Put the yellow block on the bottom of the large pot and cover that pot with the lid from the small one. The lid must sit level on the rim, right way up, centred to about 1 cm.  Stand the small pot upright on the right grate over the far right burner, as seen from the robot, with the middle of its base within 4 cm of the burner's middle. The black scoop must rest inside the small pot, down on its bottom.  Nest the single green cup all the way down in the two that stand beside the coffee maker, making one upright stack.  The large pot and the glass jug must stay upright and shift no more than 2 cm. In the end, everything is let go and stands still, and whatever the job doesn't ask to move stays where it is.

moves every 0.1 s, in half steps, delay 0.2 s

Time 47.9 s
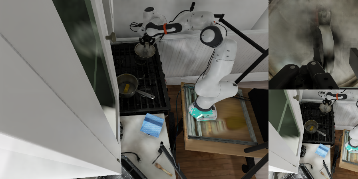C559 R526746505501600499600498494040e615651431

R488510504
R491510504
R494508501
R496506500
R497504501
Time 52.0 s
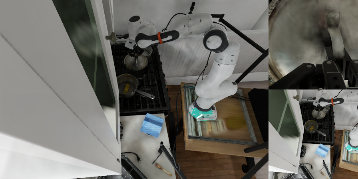C559 R501734456504600498597496523012e607640414

R444500343498478499490
R447498347498478499490
R453498367498480499490
R459498388498484499490
R470500420498488499490
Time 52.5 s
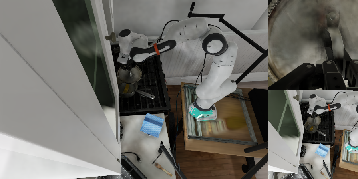C559 R489735426506600499592495539012e601639408

R477500443498492499490
R485500474
R491498492
R493496503
R494494506
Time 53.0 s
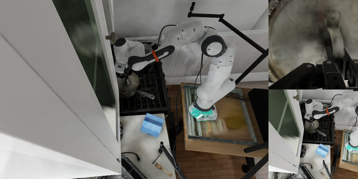C559 R484736410506600499589495545012e597640405

R495494504
R495494504
R498494503
R499496502
hold
